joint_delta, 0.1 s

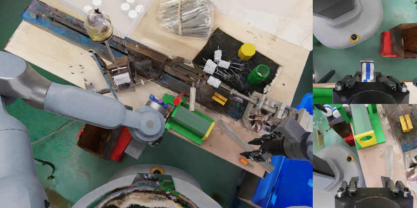R joints -99 -39 5 121 79 3 -15, 228 -307 133, 4 38 -92, 77 -60 -22, 51. L joints -14 -63 82 -119 36 -15 71, 253 24 82, 4 -2 -100, 45 89 0, 27. Camera 116 -6 1044, 27 2 -96, 7 -100 0

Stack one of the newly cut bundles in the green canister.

R540512515456528526372501 L457542452445436517485489
